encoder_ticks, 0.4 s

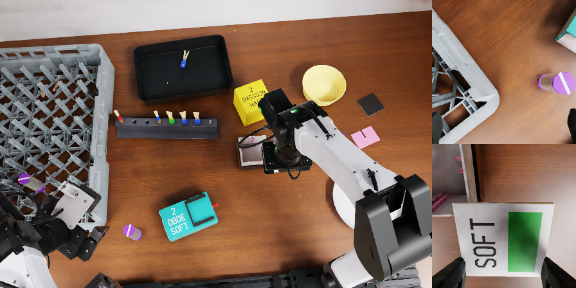R joints 19 97 66 -62 2 20, 270 -159 83, -3 -3 -100, 1 -100 3, 55. L joints 41 55 46 -72 28 75, 170 283 153, 39 -29 -87, -61 -79 -2, 92. Camera 21 11 915, 36 -2 -93, -8 -100 -1
2269,3150,2804,1345,2068,2277,55,2509,2677,2570,1224,2366,2905,92

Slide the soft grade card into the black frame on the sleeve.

2351,3120,2862,1300,2075,2090,50,2509,2677,2570,1224,2366,2905,92
